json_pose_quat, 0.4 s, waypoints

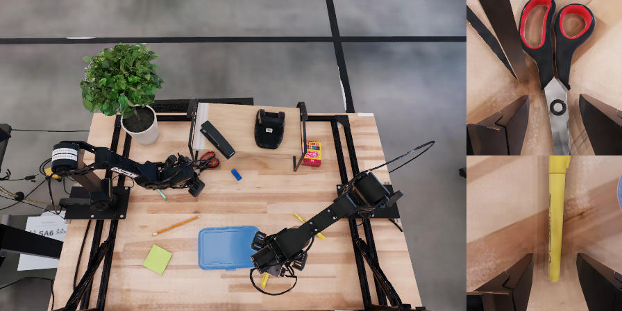R -179 -144 15, 0 0 -100, 40 92 1, 32. L 119 153 16, 46 -44 -77, -69 -72 0, 37. Camera -291 14 1051, 42 -1 -91, -1 -100 1
{"right": {"position": [-0.179, -0.144, 0.015], "rotation": [0.000, 0.206, 0.979, 0.003], "gripper": 0.032}, "left": {"position": [0.119, 0.153, 0.016], "rotation": [0.127, 0.872, -0.352, 0.315], "gripper": 0.037}}

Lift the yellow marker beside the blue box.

{"right": {"position": [-0.179, -0.145, 0.014], "gripper": 0.028}, "left": {"position": [0.121, 0.150, 0.012], "rotation": [0.128, 0.871, -0.353, 0.315]}}
